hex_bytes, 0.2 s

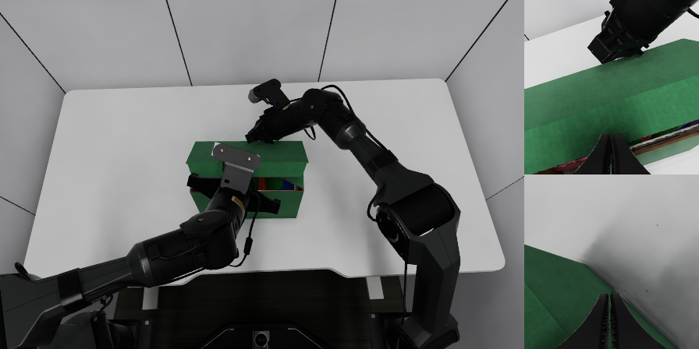R -16 702 432, -58 79 20, 70 36 62, 0. L -37 608 277, 12 69 72, 95 13 -28, 0. Camera 880, 0 91 42, 100 0 0

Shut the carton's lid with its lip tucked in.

7EB7EA80C80080C804FFF7AD801868800800800FFF
